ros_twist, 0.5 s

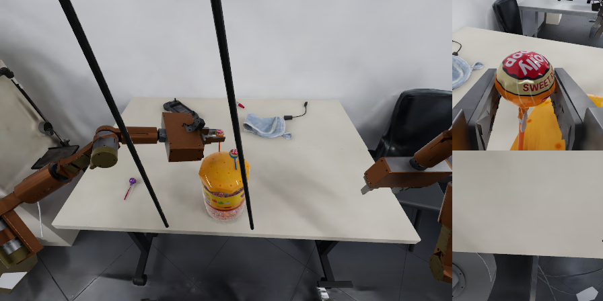R 489 -456 148, 19 0 -98, 2 -100 0, 84. L 590 20 273, 30 -91 -27, -95 -32 1, 24. Base. Camera 121 0 679, 71 0 -71, 0 -100 0

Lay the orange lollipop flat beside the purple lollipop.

right_twist: {linear: {x: 0.000, y: 0.000, z: 0.000}, angular: {x: 0.00, y: 0.00, z: 0.00}}
right_gripper: {position: 0.084}
left_twist: {linear: {x: 0.000, y: 0.087, z: 0.089}, angular: {x: 0.20, y: 0.28, z: 0.23}}
left_gripper: {position: 0.013}
cmd_vel: {linear: {x: 0.000, y: 0.000}, angular: {z: 0.000}}
